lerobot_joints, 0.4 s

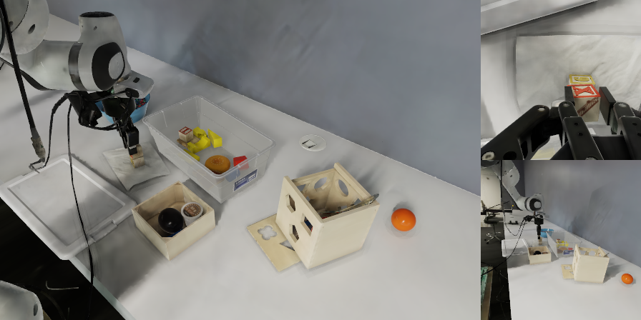R joints 33 11 1 -122 -1 134 51, 468 318 72, 0 0 -100, 26 97 0, 31. Camera 89 -397 661, 58 50 -64, 65 -76 -1
{"j1.pos": 33.2, "j2.pos": 11.2, "j3.pos": 1.0, "j4.pos": -122.0, "j5.pos": -1.0, "j6.pos": 133.6, "j7.pos": 50.6, "grip.pos": 35}

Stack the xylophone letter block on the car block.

{"j1.pos": 32.8, "j2.pos": 11.0, "j3.pos": 1.2, "j4.pos": -122.1, "j5.pos": -1.0, "j6.pos": 133.6, "j7.pos": 50.4, "grip.pos": 0}
